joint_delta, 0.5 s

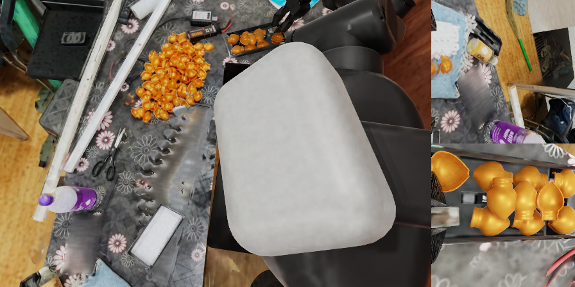R joints 43 -33 -55 -58 7 -17 67, 12 -689 24, 39 9 -92, 40 -91 8, 25. L joints 12 15 46 -131 -18 54 -81, 377 441 252, 75 -33 -57, -39 -92 1, 92. Camera 161 42 900, 3 -23 -97, -99 -14 0

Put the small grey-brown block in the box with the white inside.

R541521466413485546526487
